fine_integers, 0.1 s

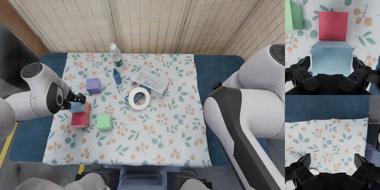R 336 -253 326, 2 1 -100, -100 -1 -2, 85. L 398 375 129, 0 -1 -100, -14 99 -1, 85. Camera 146 -3 879, 39 3 -92, 5 -100 -1
33584,-25300,32572,-22213,21992,-120,8494,39796,37507,12910,-2274,31292,-93,8499

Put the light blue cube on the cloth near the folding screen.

33586,-25303,32574,-22213,21993,-120,8493,39805,37541,11790,-2262,31231,-89,4500
